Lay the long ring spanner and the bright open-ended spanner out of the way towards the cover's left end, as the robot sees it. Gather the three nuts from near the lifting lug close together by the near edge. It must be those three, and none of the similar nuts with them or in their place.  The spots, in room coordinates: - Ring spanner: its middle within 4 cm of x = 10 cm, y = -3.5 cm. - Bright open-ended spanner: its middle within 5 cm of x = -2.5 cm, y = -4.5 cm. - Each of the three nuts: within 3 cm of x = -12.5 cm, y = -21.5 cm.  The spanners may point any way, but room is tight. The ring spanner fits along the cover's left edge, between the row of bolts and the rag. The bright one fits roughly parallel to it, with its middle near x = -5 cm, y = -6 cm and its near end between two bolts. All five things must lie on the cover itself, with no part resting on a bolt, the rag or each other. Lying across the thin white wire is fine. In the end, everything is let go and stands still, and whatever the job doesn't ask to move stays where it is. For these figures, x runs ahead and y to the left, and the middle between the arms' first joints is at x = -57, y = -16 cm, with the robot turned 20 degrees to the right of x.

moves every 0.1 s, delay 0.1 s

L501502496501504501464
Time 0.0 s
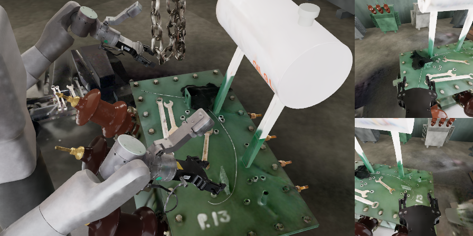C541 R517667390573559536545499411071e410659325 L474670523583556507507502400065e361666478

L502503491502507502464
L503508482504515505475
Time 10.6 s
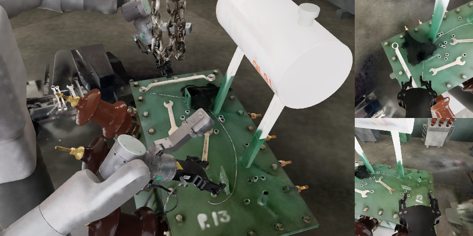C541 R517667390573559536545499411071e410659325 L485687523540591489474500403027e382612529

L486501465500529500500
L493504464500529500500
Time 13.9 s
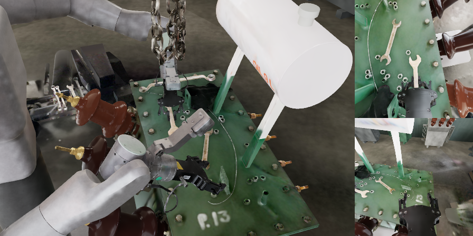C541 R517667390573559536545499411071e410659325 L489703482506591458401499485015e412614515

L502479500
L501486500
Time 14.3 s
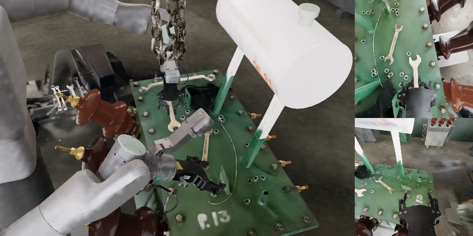C541 R517667390573559536545499411071e410659325 L490698482506590458401500485015e412611516

hold
L502498499
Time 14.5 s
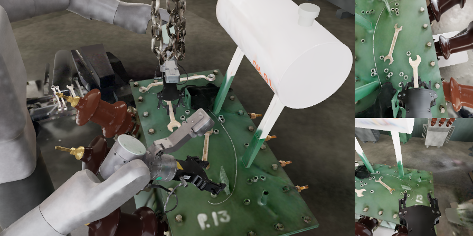C541 R517667390573559536545499411071e410659325 L490698482506591458401500485015e412610516

L501498499
L501499499
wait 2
L499498502500495500490
L497497503500490500490
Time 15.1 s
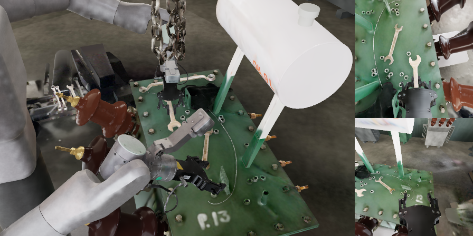C541 R517667390573559536545499411071e410659325 L490698482507591459402500482015e411610517

L492496508500481500490
L488495510500473500490
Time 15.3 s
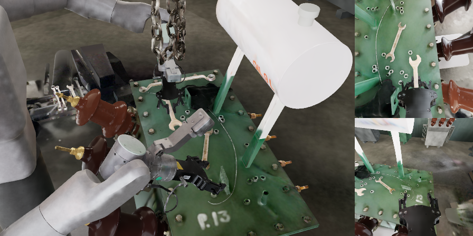C541 R517667390573559536545499411071e410659325 L489697484513591460405500470015e406610520

L483495512500469500490
L482494511499469500490
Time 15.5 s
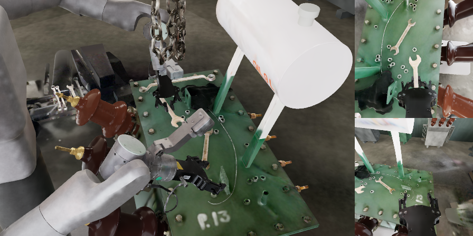C541 R517667390573559536545499411071e410659325 L486696487522591465414500448015e399610524

L482494512499468500490
L483495513500467500490
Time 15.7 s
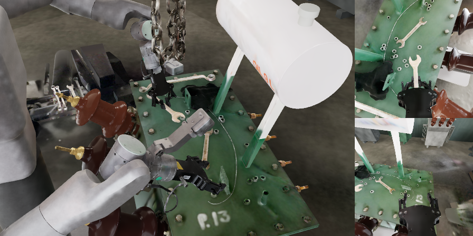C541 R517667390573559536545499411071e410659325 L484695489530591470429500429015e391611527

L482496512500468500490
L482496512499468500490
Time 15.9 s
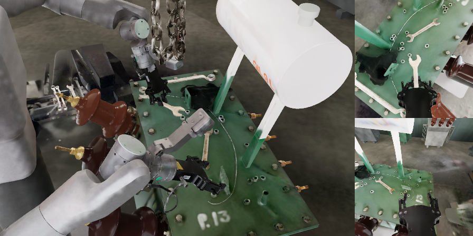C541 R517667390573559536545499411071e410659325 L481694492536591479449501414015e385613528

L484497514499468500490
L485498515500468500490
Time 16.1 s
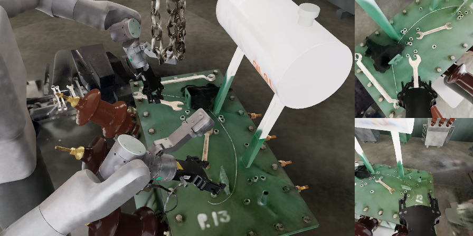C541 R517667390573559536545499411071e410659325 L478693496541590488471500404015e379615528

L487499515500470501490e483516497
L490499516500470500490e489514497
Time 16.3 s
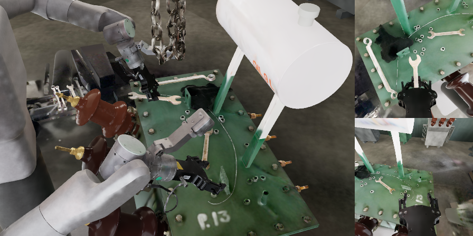C541 R517667390573559536545499411071e410659325 L475693499542591498493501400015e376618528

L496502515499472499490
L500504512499475500490
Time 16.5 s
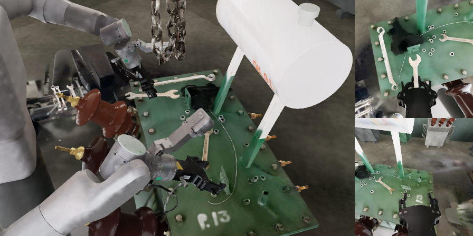C541 R517667390573559536545499411071e410659325 L474693503542591506515500401015e375620527

L502505510500478500490
L504506509500479500490
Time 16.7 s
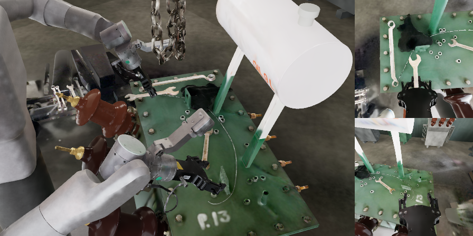C541 R517667390573559536545499411071e410659325 L474694506540591514531500405015e376623526

L503508507499481500490
L503508506500483500490
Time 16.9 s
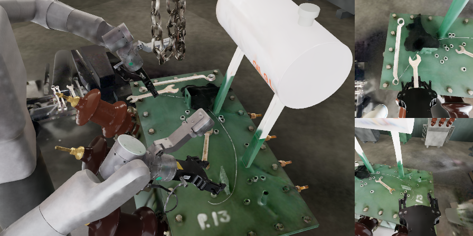C541 R517667390573559536545499411071e410659325 L475695507538591519544500410015e378625525

L502512505500489500490
L503516503499494500490
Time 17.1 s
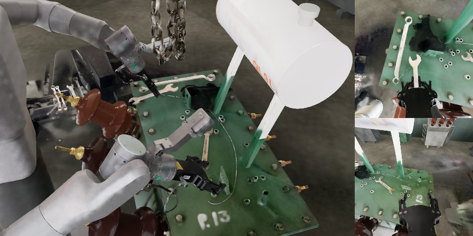C541 R517667390573559536545499411071e410659325 L475697508536591522552500415015e380627524

L502518504500497500490
L501517502
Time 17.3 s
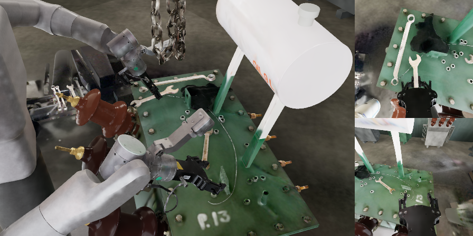C541 R517667390573559536545499411071e410659325 L476701509536591523554500416015e380629523

L500513500
L500509500
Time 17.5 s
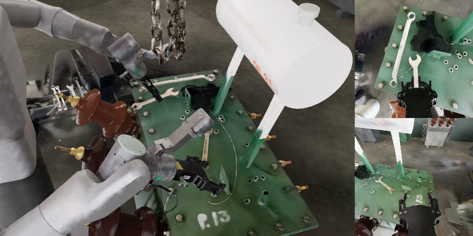C541 R517667390573559536545499411071e410659325 L476703509535591523554500416015e381629523

L501504500500500500514
L500502500500500500513
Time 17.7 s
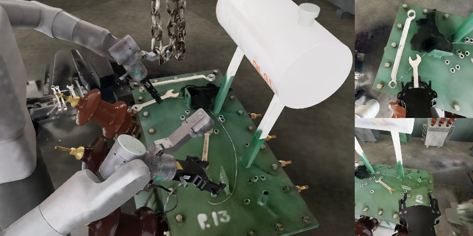C541 R517667390573559536545499411071e410659325 L476704509535591523554500416015e381629523

L500501500500500500511
Le502495502
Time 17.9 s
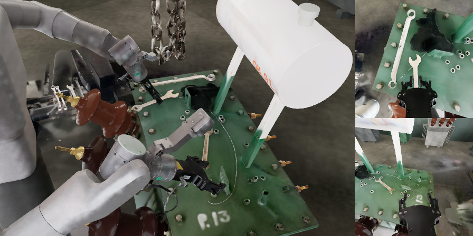C541 R517667390573559536545499411071e410659325 L476704509535591523554500416026e381629523

Le502495502
hold
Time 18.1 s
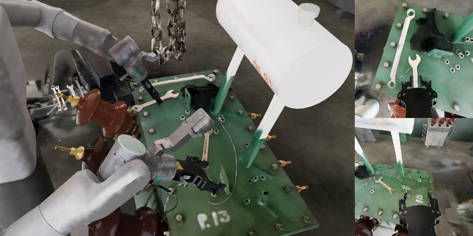C541 R517667390573559536545499411071e410659325 L476705509535591523554500416026e381629523

hold
hold
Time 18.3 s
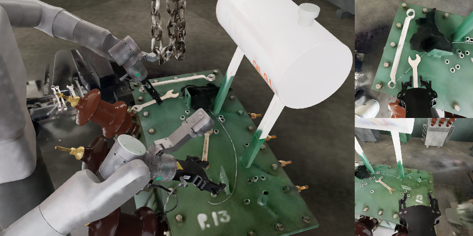C541 R517667390573559536545499411071e410659325 L476705509535591523554500416026e381628523

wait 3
L500493500
L500486500
L512475492500498499500
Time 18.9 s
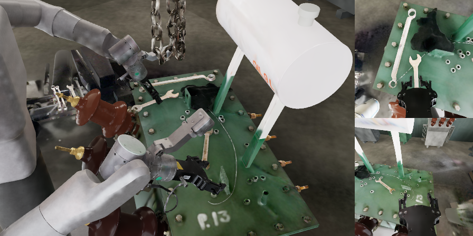C541 R517667390573559536545499411071e410659325 L476703509535591523554500416026e382628523

L522469484500495499500
L540479470499493498500
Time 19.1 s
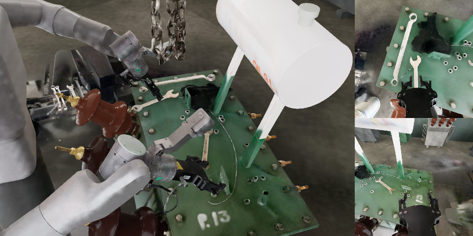C541 R517667390573559536545499411071e410659325 L479697507533591525558501418026e386628522

L549492464499493499500
L547500461499494500500e556506470
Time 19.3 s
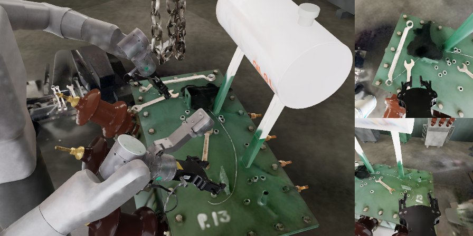C541 R517667390573559536545499411071e410659325 L488696501532591526563500422026e395631517

L543500465500494499500e551498471
L531499477501496499500
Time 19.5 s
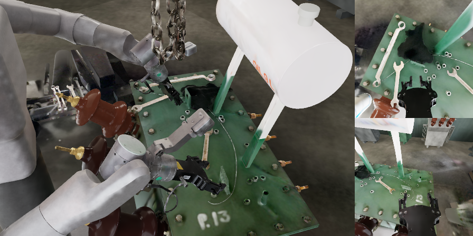C541 R517667390573559536545499411071e410659325 L496696495531591528566500425026e404631512

L521499484500498500500
L510500494
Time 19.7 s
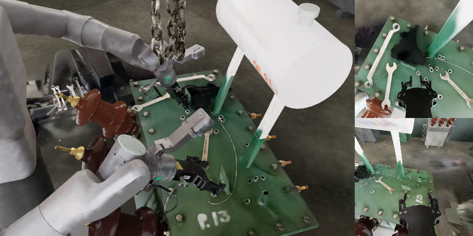C541 R517667390573559536545499411071e410659325 L501696491531591528568500426026e410631508

L504500496e506495498
Le503495501
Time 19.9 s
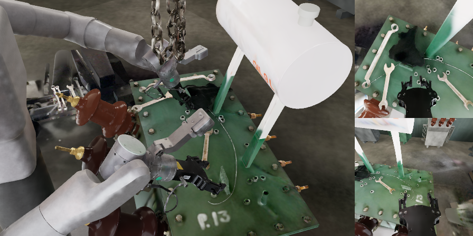C541 R517667390573559536545499411071e410659325 L501696490531591528568500427026e411630508

hold
hold
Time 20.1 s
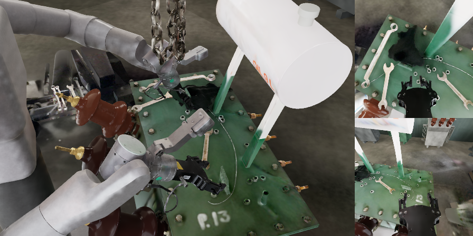C541 R517667390573559536545499411071e410659325 L502696490531591528568500426026e411630508

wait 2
L503505503
L507512506
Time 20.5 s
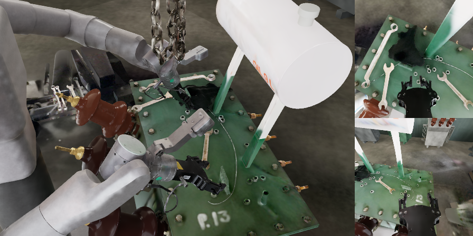C541 R517667390573559536545499411071e410659325 L502696491531591528568499426026e412630508

L506518506
L503521502e505498497
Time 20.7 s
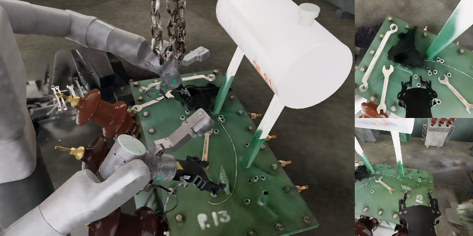C541 R517667390573559536545499411071e410659325 L504699493532591528568499427026e412630507

L500517500e505495499
L500510501
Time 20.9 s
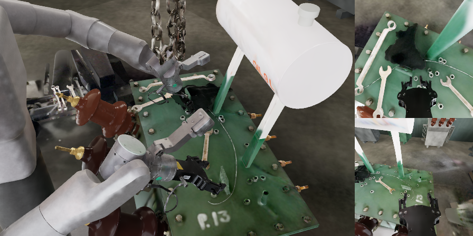C541 R517667390573559536545499411071e410659325 L504704493531591528568500427026e413630507

L501503500501500500475
L500502499501500500475
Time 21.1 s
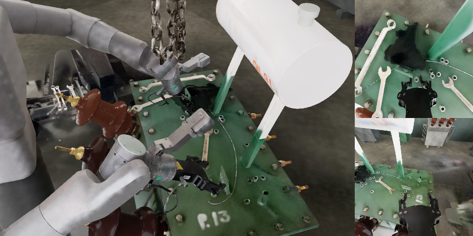C541 R517667390573559536545499411071e410659325 L504704493531591528568500427017e413629507

L500501498500500500485
L500500498500500500485
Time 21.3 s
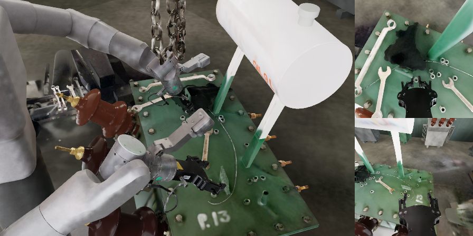C541 R517667390573559536545499411071e410659325 L504704493531591529568500427016e413629507

L500501498500500500485
L498493497
L497486495
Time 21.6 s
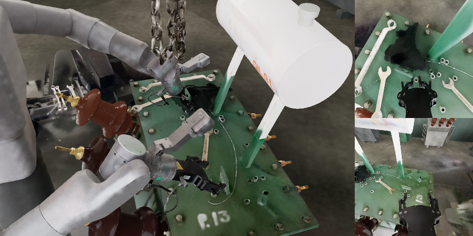C541 R517667390573559536545499411071e410659325 L503703493530591529568501427016e413629507

L498480495
L498479495e501486508
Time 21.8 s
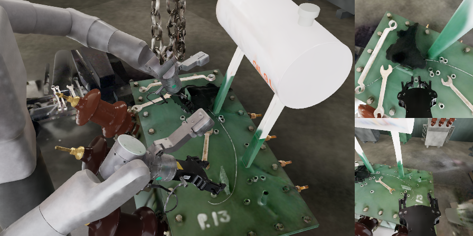C541 R517667390573559536545499411071e410659325 L503700492530591529568500427016e413628508

L499487497e501489506
L501494500
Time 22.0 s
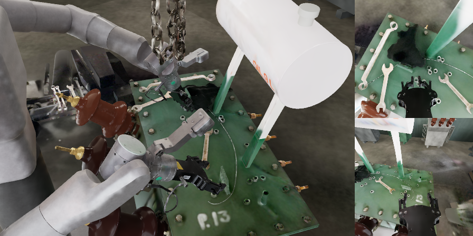C541 R517667390573559536545499411071e410659325 L502697491531591529568500427016e413626509

hold
hold
